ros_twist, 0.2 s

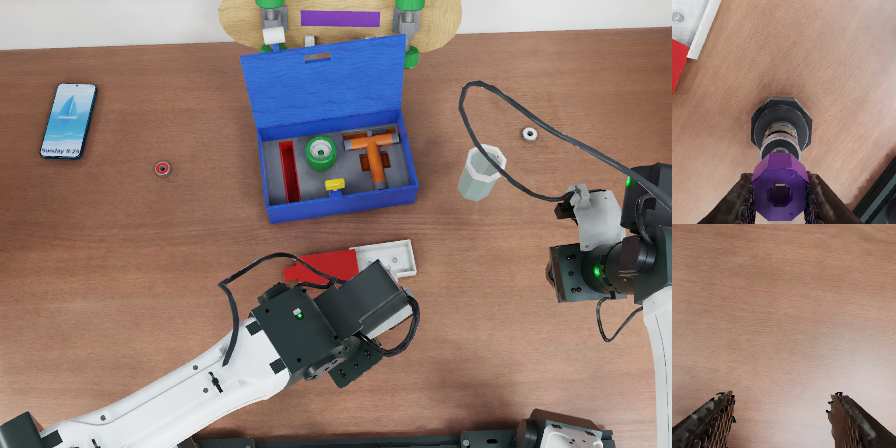R 224 -287 183, 26 3 -96, 10 -100 0, 45. L 155 3 141, 15 -22 -96, -84 -54 0, 24. Camera 23 20 891, 37 0 -93, -3 -100 -1

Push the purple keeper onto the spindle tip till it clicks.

right_twist: {linear: {x: 0.000, y: 0.000, z: 0.000}, angular: {x: 0.00, y: 0.00, z: 0.00}}
right_gripper: {position: 0.045}
left_twist: {linear: {x: -0.003, y: 0.006, z: -0.021}, angular: {x: 0.00, y: 0.00, z: 0.00}}
left_gripper: {position: 0.000}
